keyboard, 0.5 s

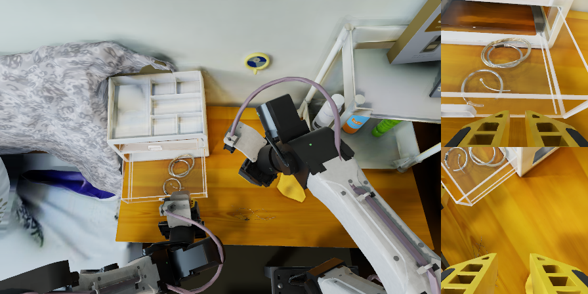R 66 624 195, -35 92 19, 52 3 85, 27. L -88 737 129, -1 50 87, 99 -9 7, 12. Camera 776, 0 94 35, 100 0 0

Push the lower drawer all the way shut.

L> a2 w38 i3 x1
